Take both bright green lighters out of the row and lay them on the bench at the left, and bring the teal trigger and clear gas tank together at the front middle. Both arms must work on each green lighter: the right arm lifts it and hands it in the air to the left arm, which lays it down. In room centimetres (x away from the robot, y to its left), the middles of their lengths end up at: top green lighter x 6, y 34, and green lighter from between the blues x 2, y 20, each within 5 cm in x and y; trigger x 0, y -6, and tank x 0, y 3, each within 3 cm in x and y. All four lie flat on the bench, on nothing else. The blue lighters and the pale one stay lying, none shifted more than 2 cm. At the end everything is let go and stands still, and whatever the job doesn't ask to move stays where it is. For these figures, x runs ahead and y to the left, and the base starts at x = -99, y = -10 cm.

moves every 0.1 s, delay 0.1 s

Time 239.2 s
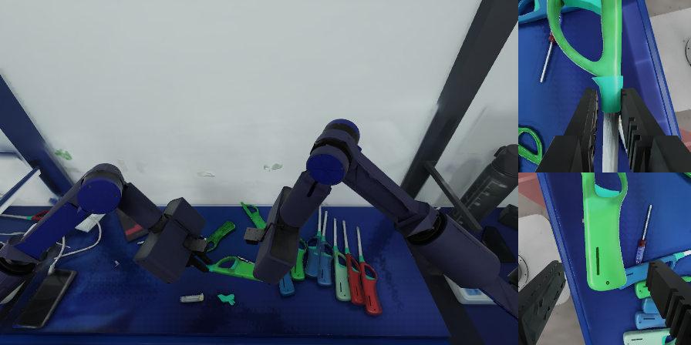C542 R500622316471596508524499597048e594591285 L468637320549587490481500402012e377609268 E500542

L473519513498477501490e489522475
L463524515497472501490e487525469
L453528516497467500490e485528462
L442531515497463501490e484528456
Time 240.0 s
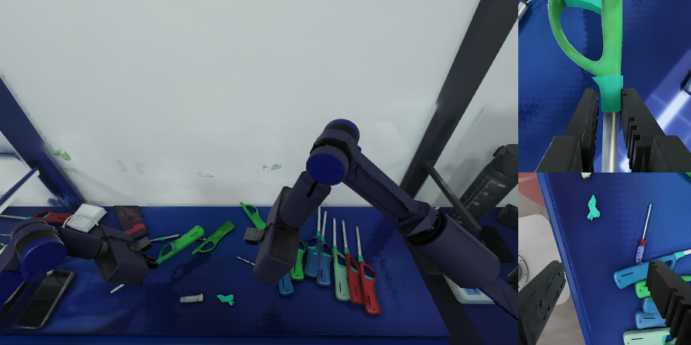C542 R500622316471596508524499597048e594591286 L423657332536588530573493432012e366628237 E500542

L418519491501465503490e486511452
L425513487501469503490e488507458
L436509486502476503490e490504465
L452506488502483502490e492502473
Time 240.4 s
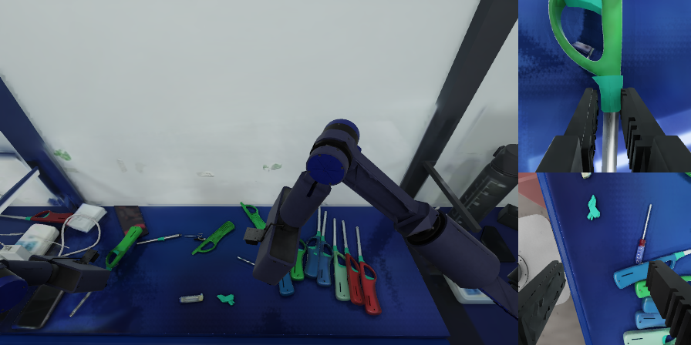C542 R500622316471596508524499597048e594591286 L389664328513589544597497476012e361632219 E500542

L472503492501490501490e496501485
L490501497500496501490e499500495
hold
hold
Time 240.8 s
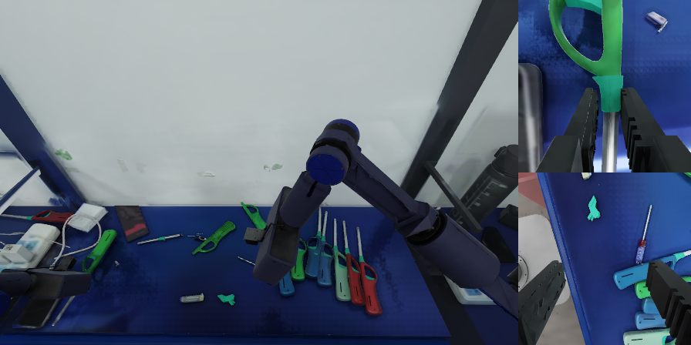C542 R500622316471596508524499597048e594591286 L379665326506588547599499489012e359633212 E500542

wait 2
L500503500
L500506500
L500507499
L500506499
L501505500
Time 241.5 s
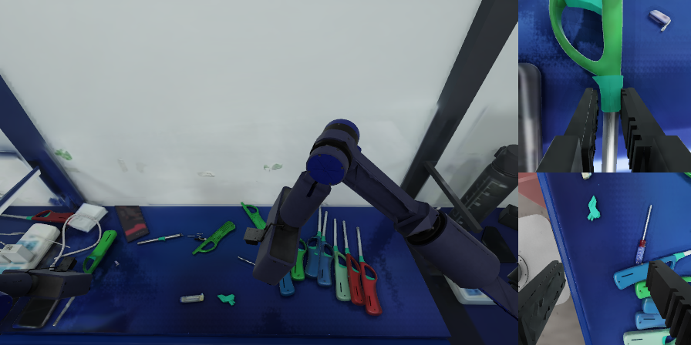C542 R500622316471596508524499597048e594591286 L379666326505588547599499490012e359633211 E500542

L501505500
L500504500
L500504500
L501504500
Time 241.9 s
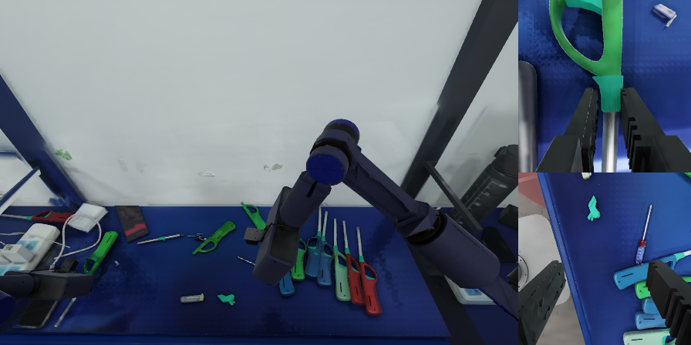C542 R500622316471596508524499597048e594591286 L379668326505588547599499490012e359633211 E500542

L501503500
L500503500
L500503499
L500503500
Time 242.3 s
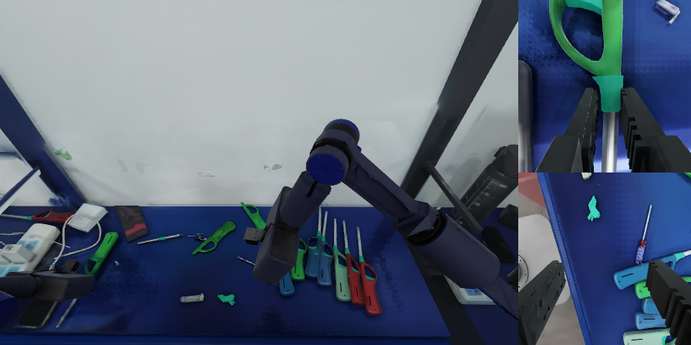C542 R500622316471596508524499597048e594591286 L379669326505588547599499490012e360633210 E500542

L501503500
L501503500
L500503500
L500503500
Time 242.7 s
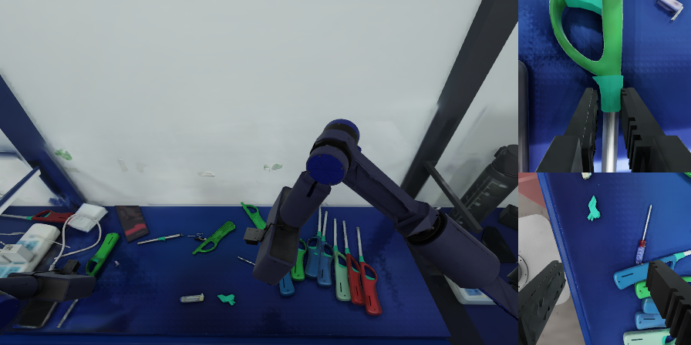C542 R500622316471596508524499597048e594591286 L379670326505588547599499490012e360633210 E500542

L501503499
L501503499
L500503500
hold
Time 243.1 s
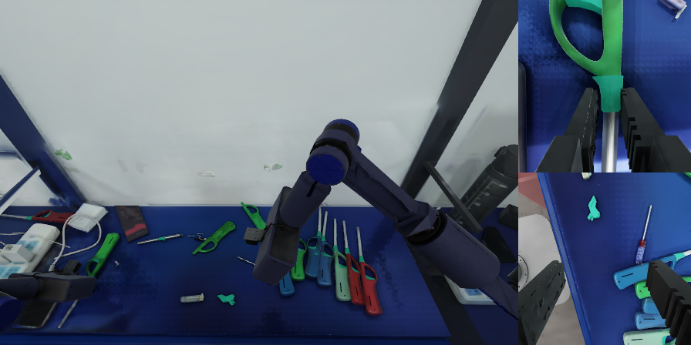C542 R500622316471596508524499597048e594591286 L379671326505588548599500490012e360634210 E500542

hold
hold
hold
L500500499500500500522
L500500499500500500522
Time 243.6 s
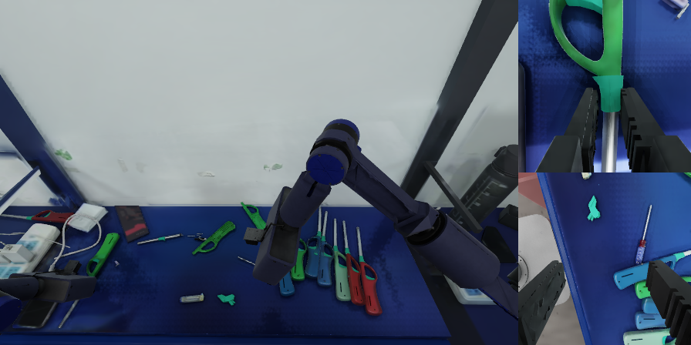C542 R500622316471596508524499597048e594591286 L379671326505588547599500490016e360634210 E500542

L500501500499500500514
hold
hold
hold
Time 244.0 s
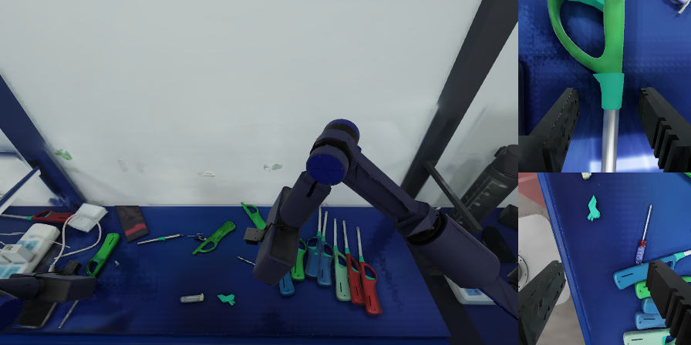C542 R500622316471596508524499597048e594591286 L379671326505588547599500490033e360633210 E500542

L500492499
L500482500
L510469501
L520459501
L522456502
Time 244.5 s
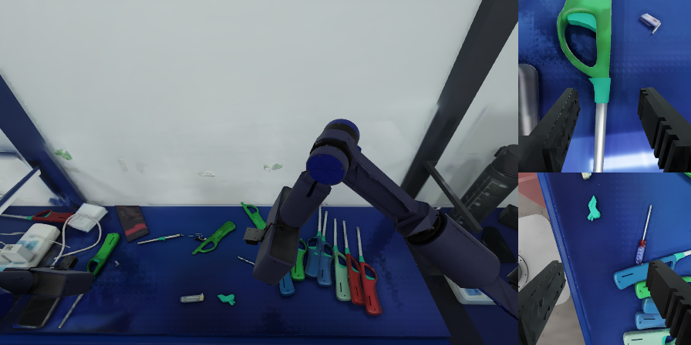C542 R500622316471596508524499597048e594591286 L382662326505589546599500490033e360633214 E500542

L523455502
L513474502
L503494502
hold
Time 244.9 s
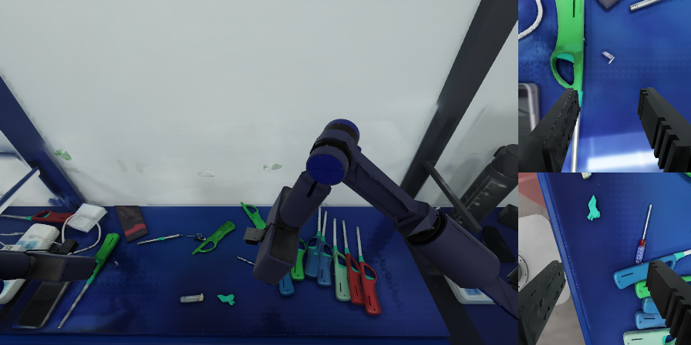C542 R500622316471596508524499597048e594591286 L389647326505588547599500489033e362632224 E500542

hold
hold
L514501501500503499500e504501504
L550500504499512498500e514501515
L592495504499522497500e528500531
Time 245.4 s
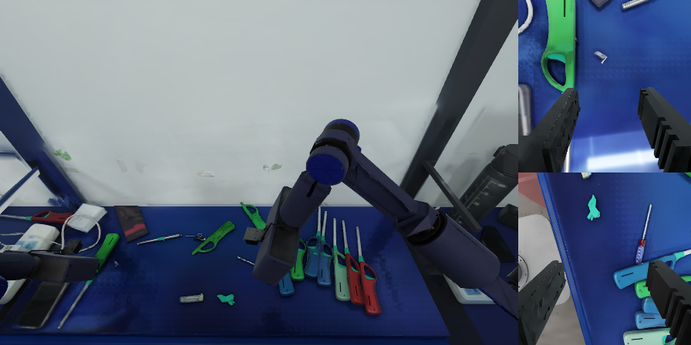C542 R499622316471596508524499597048e594591286 L398648327510589545598498482033e367632228 E500542

L622488499500529497500e540498541
L635483489500533498500e546493547
L632478478501534500500e548488546
L614478471502531501500e545486540
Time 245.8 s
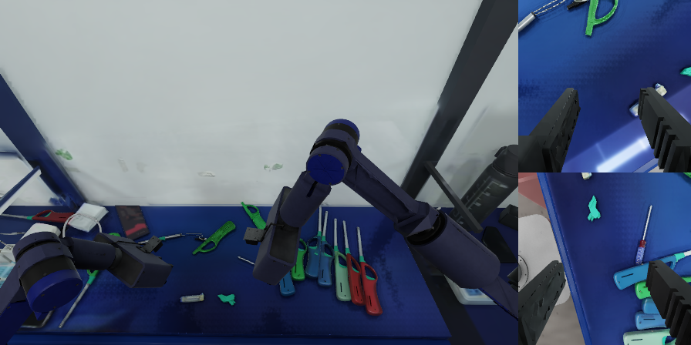C542 R500622316471596508524499597048e594591285 L447643324530588537582496443033e380630242 E500542

L585482471503524502500e536487530
L549488480502515502500e522491518
L518495493501506501500e509496507
L503499500
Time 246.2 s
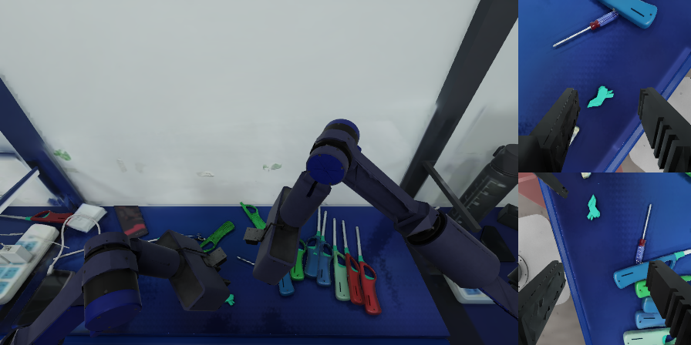C542 R500622316471596508524499597048e594591286 L478636314538588528561499421033e394625254 E500542

hold
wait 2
R500502502499502500500e499500500
R500507510498508500500e499500500
R501513521498516500500e497500500
